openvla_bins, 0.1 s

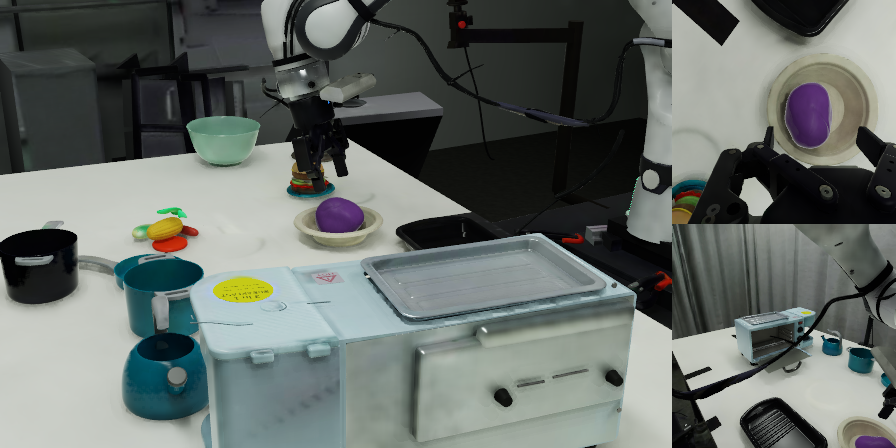R -6 -72 1528, 27 93 24, -45 34 -82, 88. Camera 578, 0 -93 -36

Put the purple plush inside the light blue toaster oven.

129 133 129 128 127 128 255
